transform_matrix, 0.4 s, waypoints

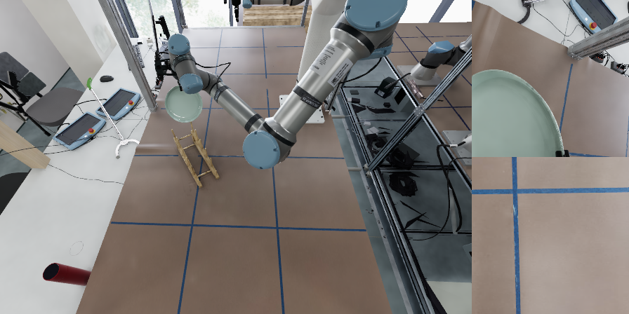R 427 -888 192, -5 -4 -100, -1 -100 4, 88. L 671 229 365, 26 -43 -86, 21 -85 49, 3. Camera 360 1110 1013, 4 -57 -82, -100 -3 -3
right matrix: 0.998 -0.007 -0.055 0.427 -0.009 -0.999 -0.036 -0.888 -0.055 0.036 -0.998 0.192; gripper: 0.088
left matrix: 0.944 0.207 0.258 0.671 0.304 -0.849 -0.433 0.229 0.130 0.487 -0.864 0.365; gripper: 0.003

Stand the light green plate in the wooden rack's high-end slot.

left matrix: 0.858 0.313 0.407 0.695 0.513 -0.519 -0.684 0.312 -0.003 0.796 -0.606 0.363; gripper: 0.000
